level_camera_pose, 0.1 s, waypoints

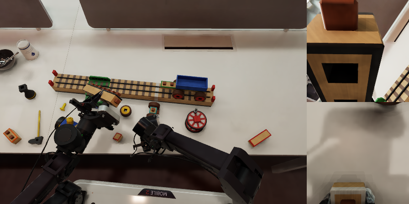R -1 854 227, -8 97 22, 96 2 27, 31. L -166 612 318, 37 2 93, 55 80 -23, 31. Camera 878, 0 90 44, 100 0 0
R500714307492597522596502527031 L458653329537502593555580477031

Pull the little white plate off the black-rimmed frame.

R500716307493597523597501525000 L458653329537501593555580477000
